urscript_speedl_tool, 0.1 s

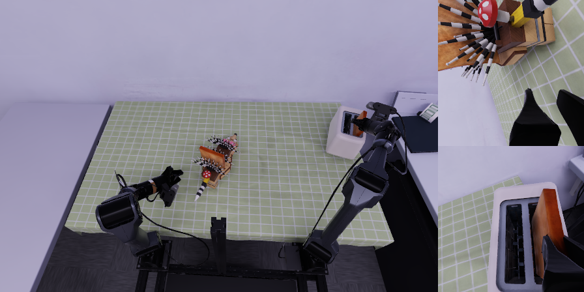R 610 823 677, 18 68 71, 93 12 -35, 13. L -193 916 484, 63 50 59, -36 87 -34, 31. Camera 1016, -2 82 57, 100 2 0

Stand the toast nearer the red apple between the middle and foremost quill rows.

speedl(in_tool([0.054, -0.006, -0.052, 0.00, 0.00, 0.00]), a=5) # right
rq_move(255) # right
speedl(in_tool([0.000, 0.000, 0.000, 0.00, 0.00, 0.00]), a=5) # left
rq_move(174) # left
